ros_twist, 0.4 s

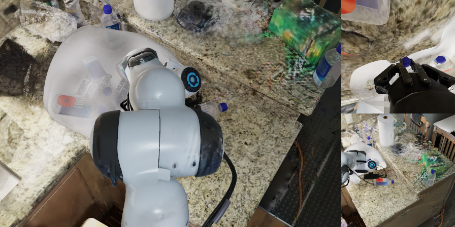R 559 349 37, 16 56 -81, -86 48 16, 31. Camera -26 -60 1061, 47 25 -85, 47 -88 0

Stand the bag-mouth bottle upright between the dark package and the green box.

twist: {linear: {x: -0.032, y: -0.109, z: 0.110}, angular: {x: -0.35, y: 0.12, z: 0.06}}
gripper: {position: 0.000}
